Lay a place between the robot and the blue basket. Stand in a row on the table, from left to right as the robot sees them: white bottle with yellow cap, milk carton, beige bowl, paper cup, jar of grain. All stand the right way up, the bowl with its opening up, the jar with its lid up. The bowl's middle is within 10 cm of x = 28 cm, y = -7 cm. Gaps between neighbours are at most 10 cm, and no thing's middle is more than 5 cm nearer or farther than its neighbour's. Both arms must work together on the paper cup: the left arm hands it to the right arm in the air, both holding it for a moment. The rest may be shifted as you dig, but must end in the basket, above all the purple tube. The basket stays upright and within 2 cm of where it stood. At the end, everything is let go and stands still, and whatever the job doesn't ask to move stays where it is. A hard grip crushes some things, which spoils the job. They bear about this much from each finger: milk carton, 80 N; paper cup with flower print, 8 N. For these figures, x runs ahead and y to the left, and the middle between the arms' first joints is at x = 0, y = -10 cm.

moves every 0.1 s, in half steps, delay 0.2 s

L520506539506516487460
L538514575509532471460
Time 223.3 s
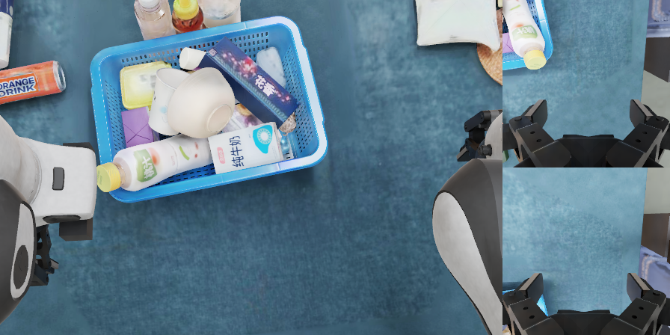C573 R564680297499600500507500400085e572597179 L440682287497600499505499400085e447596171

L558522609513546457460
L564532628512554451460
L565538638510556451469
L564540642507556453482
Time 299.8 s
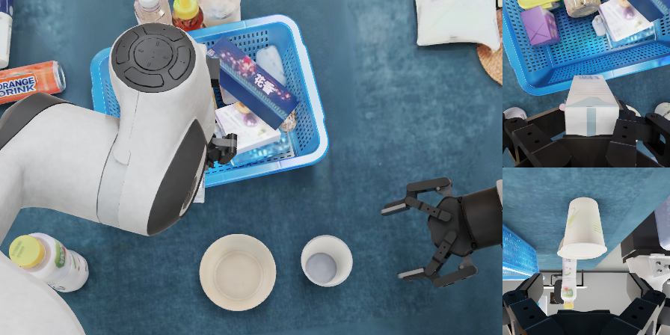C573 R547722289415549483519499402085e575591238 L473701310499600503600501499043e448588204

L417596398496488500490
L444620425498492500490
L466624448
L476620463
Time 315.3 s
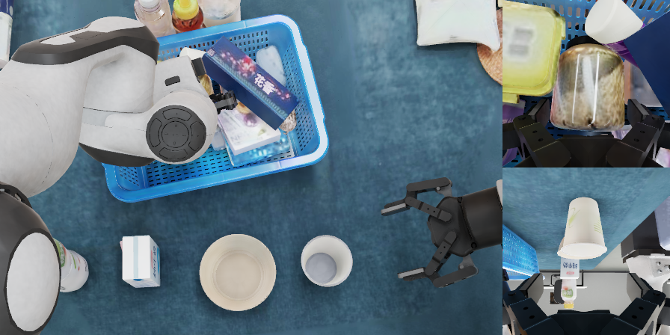C573 R547722289415549483519499402085e575591238 L475749354499588547595487527080e436613265

R408462526456508501500 L498498498500500500473
R391454534449508502500 L498498498500500500480
R387454537447506502500 L498498498500500500480
R391456538445508502500 L498498498500500500480e482502498
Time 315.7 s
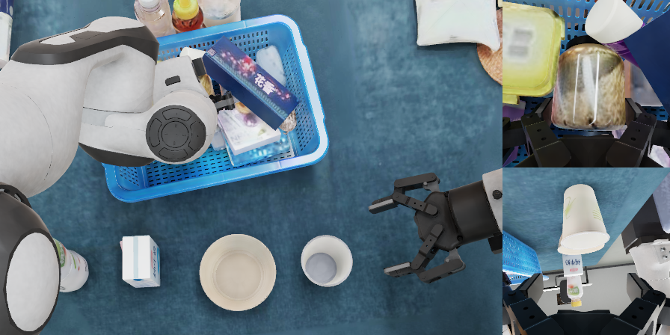C573 R538718291414546479514481403085e574591238 L475749354499588547596487526071e436614265

R400462543445508502500 L499488494e481494492
R410468548445508504500 L499480488
R421480559443508504500 L500468480
R428492568443508504500 L501460472
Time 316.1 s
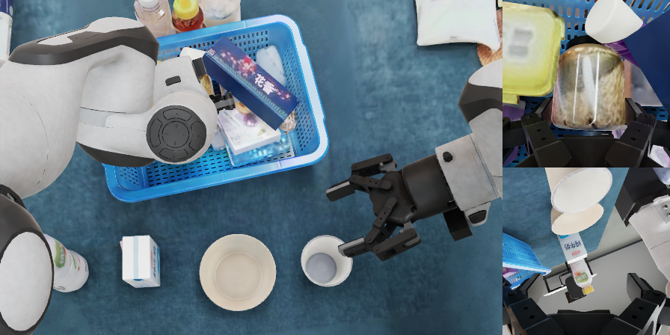C573 R523709296413540472509457410085e570591239 L475749354499589547596487526071e435614264

R436504579441508503500 L507450459
R440512586441506503500 L510442447
R447516595441506503500 L511430437
R454520601441506503500 L512420433
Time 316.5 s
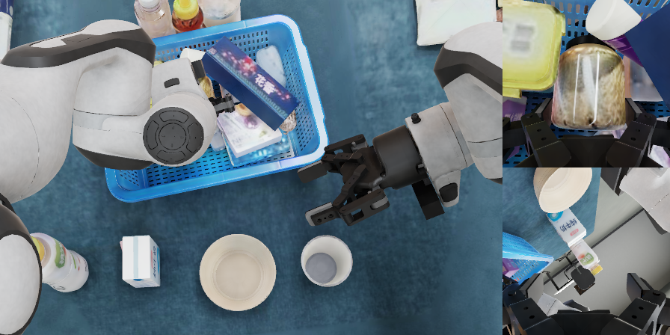C573 R513704305410531469504434425085e566594247 L476748351500589546596487525071e434612262

R459522608441506503500 L510392435e530414393
R465522611441506503500 L507366440e539404370
R469522613443506506500 L500342446504504500490
R471520613443506506500 L492338449504510502490
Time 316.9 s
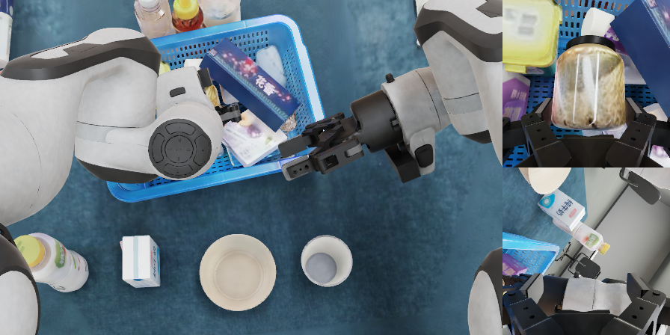C573 R506704318408522466500416446085e560601259 L479739345500589545596487526071e436605254

R480520582459504507500 L483370456506508505490
R481520580459504507500 L481396458506514505490
R488518553473502507500 L482432464506512505490
R485514563467502506500 L489446471504514500490
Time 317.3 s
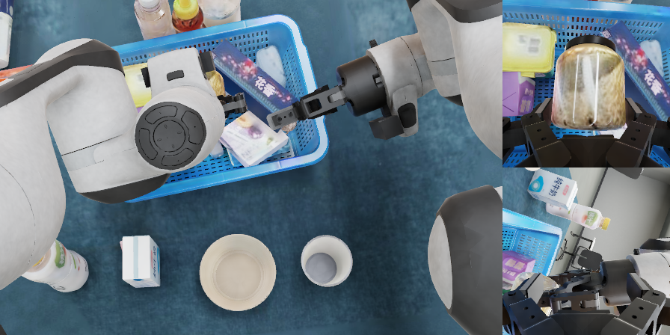C573 R503704331407514467498406467085e558609269 L480720342503589546597487519071e441595239

R489512547475500507500 L487452474504514500490
R485510557471502507500 L488454481504516500490
R489514543479500508500 L484458482508514503490
R488516551475502507500 L482454482509516505490
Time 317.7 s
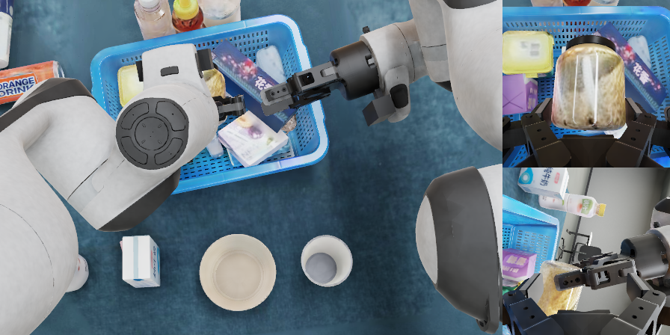C573 R501704337406510467497402479085e557614274 L481715339509590543598486510071e446592231

R488516553473502507500 L486450482509518505490
R487516557471502507500 L488448484510518503490
R488516551475502507500 L487450486510514503490
R491516545479500508500 L487454488508508503490
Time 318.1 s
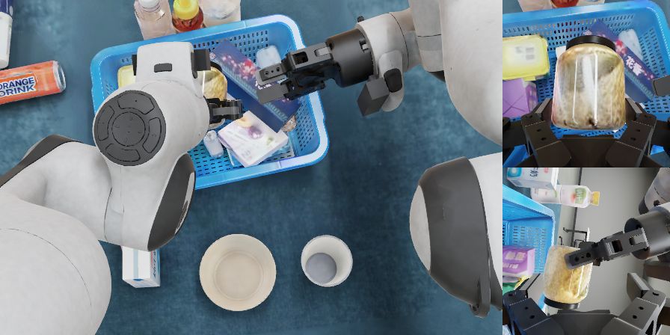C573 R499703343405506469496401491085e557617277 L481712338514589543599486498071e450590226

R494516532485500508500 L485462488506502503490
R497516522489498509500 L483470490
R498516514493498507500 L481474492
R499514510495498507500 L483476492504494500490
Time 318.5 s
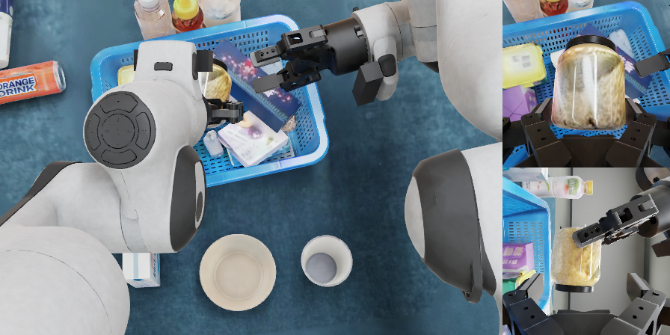C573 R498704348405504470496400498085e557620279 L481709338515589544599487492071e452590223

R499512510495498507500 L483476490504494500490
R499512510495498507500 L485476490504494500490
R499512510497498508500 L485476490504494500490
R499514510497498508500 L485476490504494500490
R499514508497498508500 L485476490504494500490
R501514508497498508500 L485476490504494500490
R501514508497498508500 L485478490
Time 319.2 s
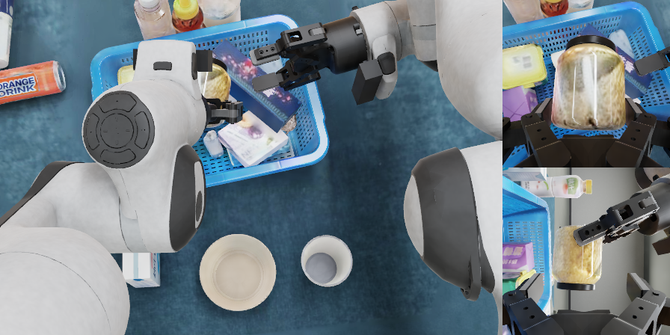C573 R498704348405504470496400498085e557621280 L481709338515589544599487492071e452590222

R501514508497498508500 L489482491
R501514508497498508500 L493488493
R499514508497498508500 L496494498
R499514508497498508500
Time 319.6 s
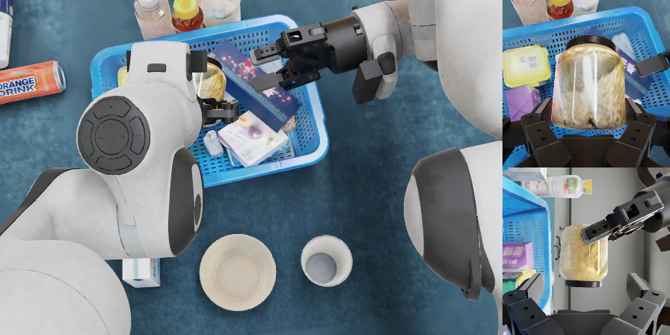C573 R498704348405503470497400499085e558621280 L479706336514588545599488494071e453589219

R499514508
R499508506
R500504504
hold
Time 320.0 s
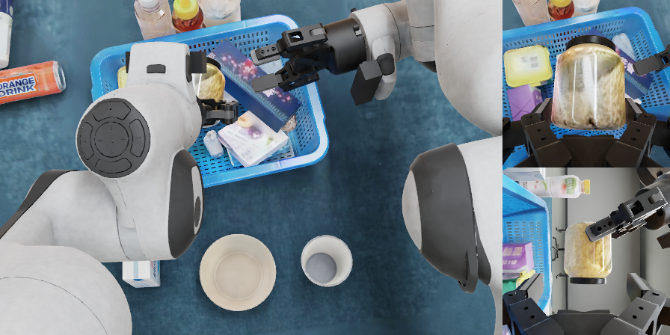C573 R498705348405501470499400500085e558623282 L479706336514588546599488494071e453589218

hold
hold
hold
hold
R500504502
